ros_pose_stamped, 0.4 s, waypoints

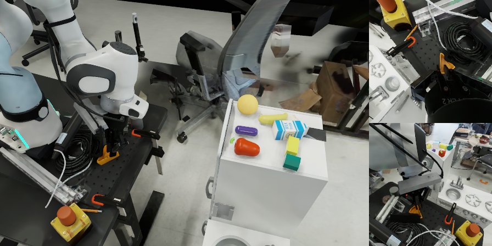R 258 18 42, -16 -27 -95, -82 57 -2, 20. Camera 665 -429 744, -24 66 -72, 94 34 0
pose: {position: {x: 0.2575, y: 0.0184, z: 0.0417}, orientation: {x: 0.458, y: -0.875, z: 0.081, w: 0.136}}
gripper: {position: 0.0196}

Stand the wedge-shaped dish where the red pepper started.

pose: {position: {x: 0.2541, y: 0.0164, z: 0.0246}, orientation: {x: 0.460, y: -0.875, z: 0.072, w: 0.135}}
gripper: {position: 0.0200}
